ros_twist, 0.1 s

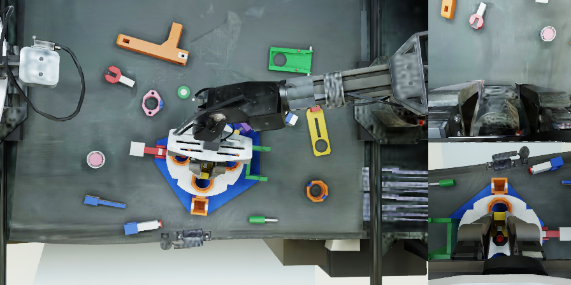R -164 -22 117, -50 6 -86, 12 99 0, 16. L -7 287 242, 0 -9 -100, -100 -1 0, 39. Camera -122 0 852, 3 -6 -100, 0 -100 6

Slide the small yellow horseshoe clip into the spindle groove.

right_twist: {linear: {x: 0.001, y: 0.004, z: -0.013}, angular: {x: 0.00, y: 0.00, z: 0.00}}
right_gripper: {position: 0.000}
left_twist: {linear: {x: 0.000, y: 0.000, z: 0.000}, angular: {x: 0.00, y: 0.00, z: 0.00}}
left_gripper: {position: 0.039}
